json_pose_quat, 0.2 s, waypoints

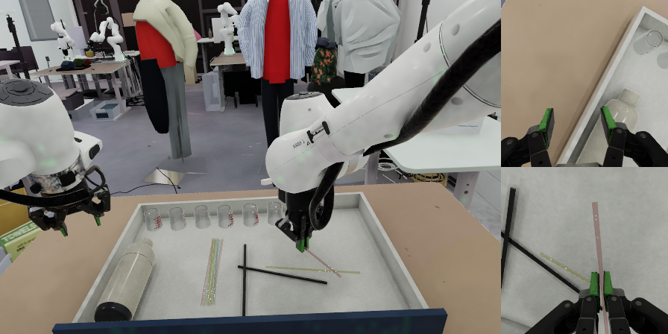R 502 -127 56, 0 0 -100, 53 -85 0, 4. L 469 341 158, 37 20 -91, 49 -87 0, 55. Camera -97 -48 556, 89 4 -45, 1 -100 -7
{"right": {"position": [0.502, -0.127, 0.056], "rotation": [0.001, -0.961, -0.275, -0.002], "gripper": 0.004}, "left": {"position": [0.469, 0.341, 0.158], "rotation": [0.052, -0.945, -0.245, -0.209], "gripper": 0.055}}

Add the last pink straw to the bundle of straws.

{"right": {"position": [0.500, -0.083, 0.058], "rotation": [0.002, -0.976, -0.217, -0.006], "gripper": 0.000}, "left": {"position": [0.469, 0.341, 0.157], "rotation": [0.056, -0.943, -0.245, -0.216]}}
